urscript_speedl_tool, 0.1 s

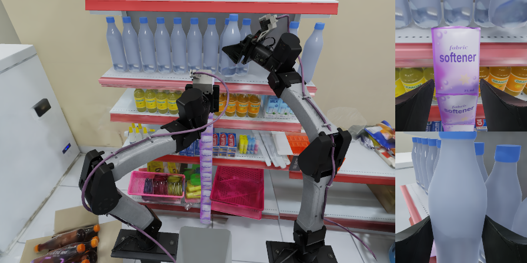R 114 236 804, -75 -36 56, 60 1 80, 53. L 28 381 719, 14 -18 97, 99 -3 -15, 57. Camera 1228, 0 61 80, 100 0 0

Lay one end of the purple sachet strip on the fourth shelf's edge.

speedl(in_tool([0.000, 0.000, 0.000, 0.00, 0.00, 0.00]), a=5) # right
rq_move(216) # right
speedl(in_tool([-0.067, 0.004, 0.009, -0.03, 0.38, -0.03]), a=5) # left
rq_move(118) # left
